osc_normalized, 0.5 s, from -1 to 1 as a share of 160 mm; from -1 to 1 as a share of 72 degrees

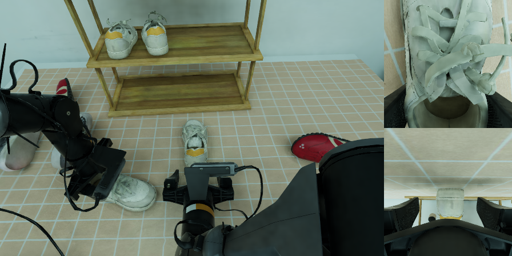R 282 -31 34, 89 -1 -45, 1 100 -1, 91. L 266 188 32, -2 -7 -100, -97 25 0, 60. Camera 6 -25 496, 68 1 -73, -1 -100 -2

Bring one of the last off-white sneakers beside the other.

[-0.003, 0.001, 0.000, 0.000, 0.000, 0.000, -0.81, 0.081, -0.110, 0.205, -0.003, 0.006, 0.235, 0.62]
